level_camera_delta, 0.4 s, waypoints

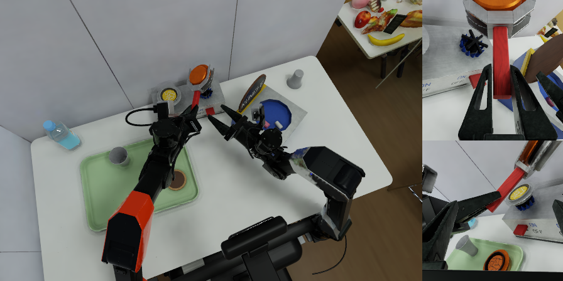R 24 704 360, -76 -13 63, 44 61 66, 93. L -56 711 379, 37 26 89, 83 -52 -20, 16. Camera 903, 0 93 36, 100 0 0

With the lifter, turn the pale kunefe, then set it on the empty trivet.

R538530496538496457501 L502540514499508556484
